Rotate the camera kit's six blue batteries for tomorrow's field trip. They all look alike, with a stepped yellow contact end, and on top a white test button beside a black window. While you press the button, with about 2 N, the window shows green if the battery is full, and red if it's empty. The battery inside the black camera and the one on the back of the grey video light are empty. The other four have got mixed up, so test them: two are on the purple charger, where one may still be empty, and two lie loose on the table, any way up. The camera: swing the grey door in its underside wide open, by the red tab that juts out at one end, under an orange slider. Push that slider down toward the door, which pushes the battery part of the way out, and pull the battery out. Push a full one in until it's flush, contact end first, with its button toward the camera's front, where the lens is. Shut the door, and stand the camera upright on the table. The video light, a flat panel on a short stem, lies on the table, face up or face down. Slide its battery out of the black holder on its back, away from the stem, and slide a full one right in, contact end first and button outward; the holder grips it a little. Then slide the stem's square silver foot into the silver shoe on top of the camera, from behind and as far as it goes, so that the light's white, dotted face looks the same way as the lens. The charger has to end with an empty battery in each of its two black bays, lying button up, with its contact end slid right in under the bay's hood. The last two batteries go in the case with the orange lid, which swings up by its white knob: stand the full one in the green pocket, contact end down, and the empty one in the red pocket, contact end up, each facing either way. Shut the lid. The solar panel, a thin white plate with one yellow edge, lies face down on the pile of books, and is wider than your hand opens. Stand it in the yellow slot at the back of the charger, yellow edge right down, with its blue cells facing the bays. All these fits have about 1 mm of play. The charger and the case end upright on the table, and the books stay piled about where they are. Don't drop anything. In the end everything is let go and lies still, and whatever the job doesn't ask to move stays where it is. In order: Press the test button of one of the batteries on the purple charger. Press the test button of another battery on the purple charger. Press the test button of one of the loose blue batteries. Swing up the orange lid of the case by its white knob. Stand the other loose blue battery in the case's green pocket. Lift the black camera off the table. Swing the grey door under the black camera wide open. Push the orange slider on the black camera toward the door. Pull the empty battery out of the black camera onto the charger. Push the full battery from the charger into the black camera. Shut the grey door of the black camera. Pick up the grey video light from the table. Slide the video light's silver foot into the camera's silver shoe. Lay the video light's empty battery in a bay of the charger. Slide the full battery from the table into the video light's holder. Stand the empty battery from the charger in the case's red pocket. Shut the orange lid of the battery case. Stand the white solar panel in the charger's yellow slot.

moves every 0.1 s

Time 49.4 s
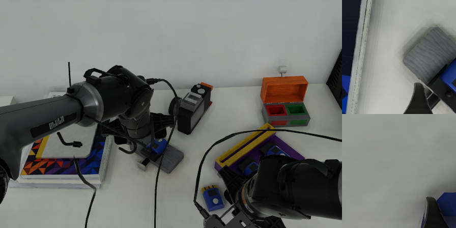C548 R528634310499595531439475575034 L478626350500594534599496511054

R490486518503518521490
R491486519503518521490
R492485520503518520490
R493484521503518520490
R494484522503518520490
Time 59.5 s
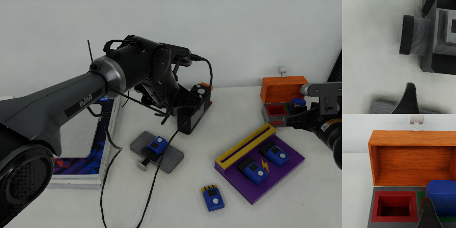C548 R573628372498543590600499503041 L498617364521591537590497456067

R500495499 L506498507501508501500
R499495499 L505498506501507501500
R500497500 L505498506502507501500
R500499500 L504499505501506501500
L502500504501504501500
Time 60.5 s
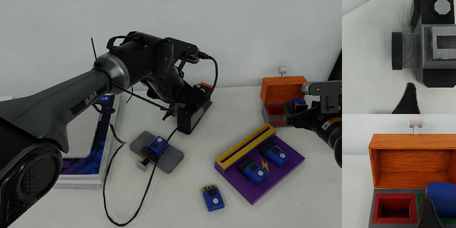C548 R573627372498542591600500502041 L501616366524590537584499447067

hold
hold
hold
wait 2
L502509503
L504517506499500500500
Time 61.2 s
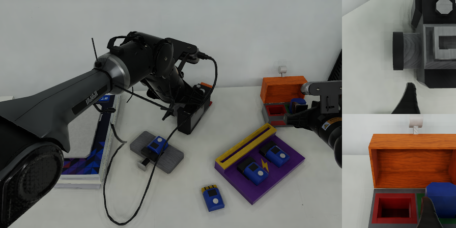C548 R573627372498542591600500502041 L501618367524590536584499446067

L506522507
L506521508
L506515508
L505510508501500499500
L505507507
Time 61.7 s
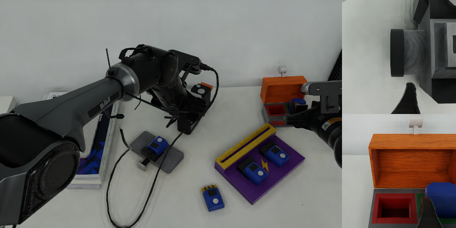C548 R573627372498542591600500502041 L502626368523591534584498447067

L505506506
L504506505
L505506505
L505506506
L504504505
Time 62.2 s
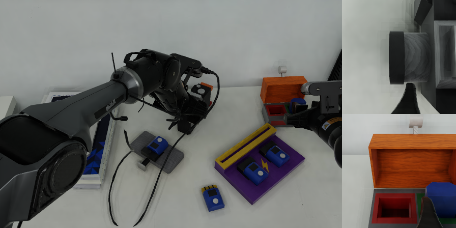C548 R573627372498542591600500502041 L503630370523591533584498447067

L503502504
L502499503
L502498503
L502498503
L502498503
L502498502
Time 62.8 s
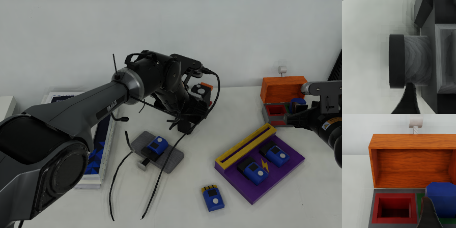C548 R573627372498542591600500502041 L503630370524591534584498447067

L501499501501500500460
L501500501500500500460
L500500500500500501469
L500500500500500501485
L499500500500500501485
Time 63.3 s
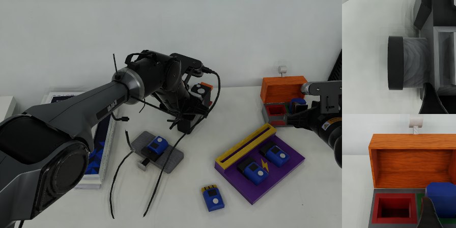C548 R573627372498542591600500502041 L504630371524591535584498447038

L500500499500500500485
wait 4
L500493500
L499485500
L499478499
L499472500
L497472501499494495490
L494472503498487490490
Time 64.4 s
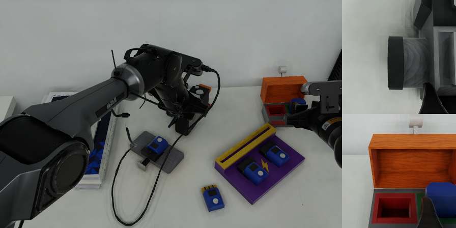C548 R573627372498542591600500502041 L502628369522593530585498447038

L493472504497482486490
L492472504496479484490
L491473503496479484490
L491475502495479485490
L492475501495480485490
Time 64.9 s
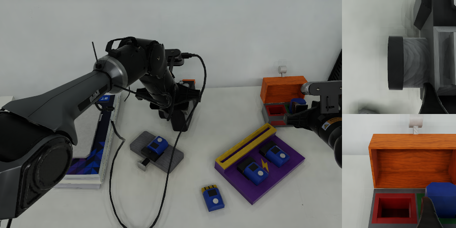C548 R573627372498542591600500502041 L498624369528592528595479476038

L493475502495480485490
L493474502495480484490
L493474501495479484490
L493474501495479485490
L493473502495479485490
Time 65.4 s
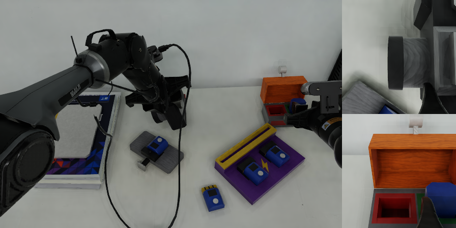C548 R573627372498542591600500502041 L494621368534590527593463507038

L493473502495480485490
L493473502495480484490
R487495503502494495495 L492473501495480484490
R474490507504489489495 L493473501494480485490
R463486510506485485493 L493473502494480485490
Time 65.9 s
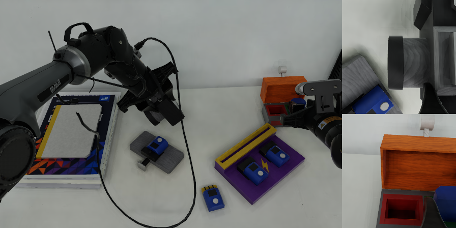C548 R569625373495541591599494508035 L490616368541587527579452537038

R457484511508483483495 L493473502495480485490
R457485509508483483493 L493473501494480484490
R456485507509482483495 L493473501494480484490
R455487506509482483493 L493472502494480484490
R455488505510483483495 L493472501495481485490
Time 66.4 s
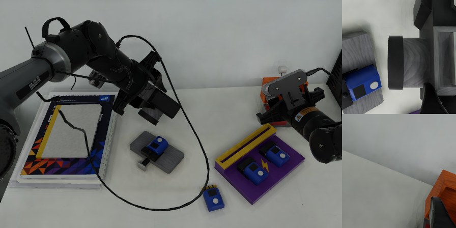C548 R552619376482534592591470529024 L486612367547584529556447563038

R454490503510483483493 L493472501495481485490
R454491502510483483495 L493472501494481484490
R453491500511484483493 L493472503494480484490
R452492499511484483495 L493471503494480484490
R467496499508489488500 L496475502497487488490
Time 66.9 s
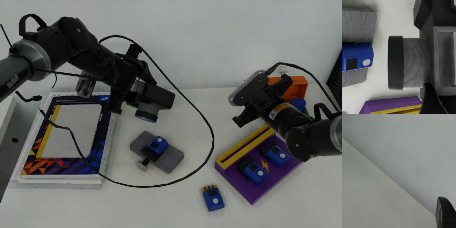C548 R534615377468527591574447542014 L482608367552579531528449582038

R468497498508489488495 L496475502497487488490
R464496497509488487495 L495475502497486487490
R471497498507490490500 L496477501498488489490
R466498495508489489500 L495476502497487488490
R462498494509488488500 L495474502496486487490
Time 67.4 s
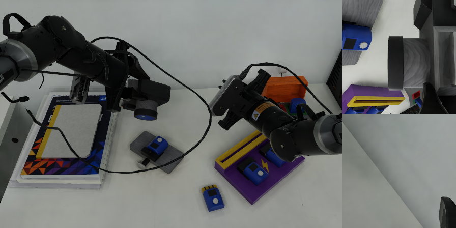C548 R523613376460524588559433545009 L480605366555576534508455589038

R470500495508490490500 L496476503498488489490
R466499493509489489491 L495475502497487488490
R463499492510488489491 L494474501496486487490
R470500494508491491500 L496476502498488489490
R466501491509490490500 L495475502497487488490
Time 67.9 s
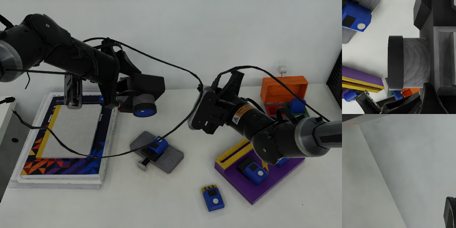C548 R510612373451521584541420544000 L477601366558573537487464592038

R463501489511489488500 L494474502496486487490
R470501491509491491500 L496476502497489488490
R467502489510490490500 L495475502497488487490
R463502487511489489500 L494475501496487486490
R469502489509490491500 L496476500497489488490
